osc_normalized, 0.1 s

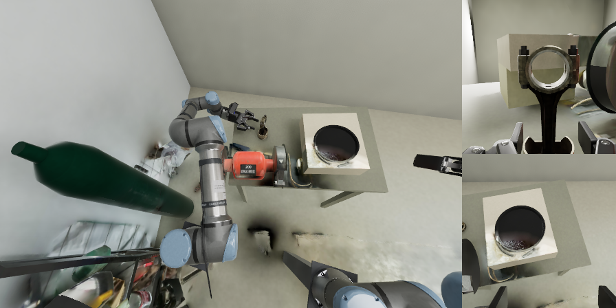R 370 -338 605, 47 0 -88, 0 -100 0, 87. L 710 172 100, -18 -98 -7, -98 18 0, 58. Camera 114 26 1060, 35 23 -91, 27 -95 -13

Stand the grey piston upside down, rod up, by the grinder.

[0.000, 0.000, 0.000, 0.000, 0.000, 0.000, -1.00, 0.005, 0.027, 0.023, 0.000, 0.000, 0.000, -0.32]
